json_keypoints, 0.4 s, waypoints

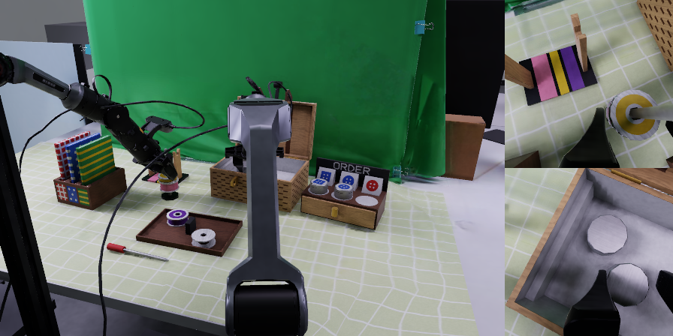R 544 -89 71, 45 17 -88, 36 -93 0, 54. L 447 122 77, 54 -21 -82, -37 -93 0, 63. Camera -370 -413 490, 87 31 -39, 34 -94 0
{"right": {"points": [490.1, -109.6, 175.9, 530.9, -54.0, 70.8, 557.3, -123.5, 70.6]}, "left": {"points": [382.3, 146.9, 175.0, 431.8, 83.0, 77.2, 462.2, 160.1, 77.2]}}

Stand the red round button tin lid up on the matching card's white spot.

{"right": {"points": [489.6, -108.7, 167.6, 538.4, -78.8, 61.7, 545.7, -97.4, 61.7]}, "left": {"points": [338.4, 153.2, 225.8, 390.4, 84.5, 132.5, 422.2, 161.3, 130.7]}}
